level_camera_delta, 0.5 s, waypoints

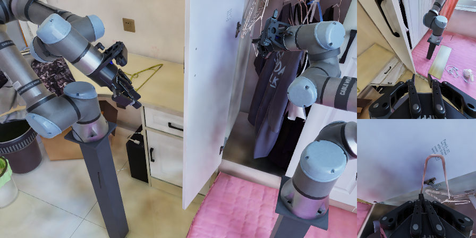R 284 462 979, -42 44 79, 25 -79 56, 4. L -128 527 707, 60 80 10, 13 2 -99, 41. Camera 974, 0 65 76, 100 0 0

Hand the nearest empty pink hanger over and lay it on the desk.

R493484411434515522496 L479507382516534461499
